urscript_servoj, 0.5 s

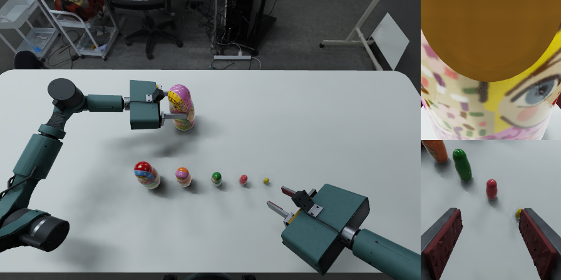R joints 140 -67 14 145 -5 -89 -138, 451 -161 119, 56 49 -67, 66 -75 0, 42. L joints -144 -94 105 -77 -71 68 69, 737 91 100, 19 -95 -26, -98 -20 1, 75. Base. Head 0 62. Camera 352 0 589, 47 0 -88, 0 -100 0
servoj([2.4351, -1.1607, 0.2480, 2.5342, -0.0832, -1.5587, -2.4075]) # right
rq_move(131) # right
servoj([-2.5084, -1.6413, 1.8380, -1.3413, -1.2394, 1.1818, 1.2053]) # left
rq_move(33) # left
set_base([0.000, 0.000, 0.0000])
set_head([0.0006, 1.0808])

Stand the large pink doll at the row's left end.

rq_move(132) # right
servoj([-2.5124, -1.6410, 1.8426, -1.3672, -1.2278, 1.1865, 1.1722]) # left
rq_move(156) # left
set_base([0.000, 0.000, 0.0001])
set_head([0.0001, 1.0785])
